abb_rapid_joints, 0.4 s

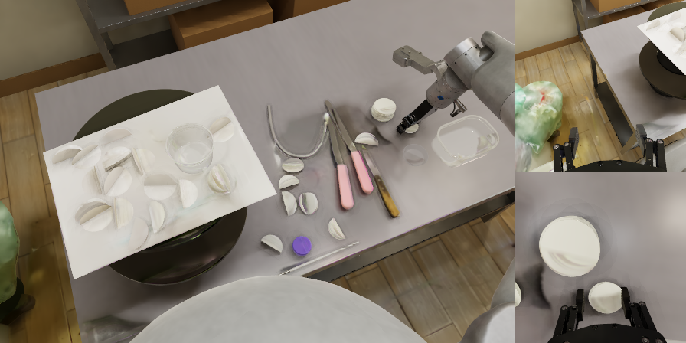R joints 84 61 -117 -47 71 46 37, 469 -563 14, 18 3 -98, 17 -98 0, 44. L joints 71 46 -107 -121 -57 58 -63, 258 434 372, 76 -30 -58, -36 -93 1, 71. Camera 94 3 833, 43 -18 -89, -38 -92 0
T_ROB_R: MoveAbsJ [84.4,60.6,-116.5,-46.9,70.7,46.0,37.3], vmax, fine, tool0;
T_ROB_R: g_MoveTo 43.9;
T_ROB_L: MoveAbsJ [70.5,46.2,-106.9,-121.4,-57.1,57.8,-63.1], vmax, fine, tool0;
T_ROB_L: g_MoveTo 70.6;

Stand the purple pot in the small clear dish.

T_ROB_R: MoveAbsJ [90.8,64.1,-116.8,-52.9,67.7,51.3,37.7], vmax, fine, tool0;
T_ROB_R: g_MoveTo 54.4;
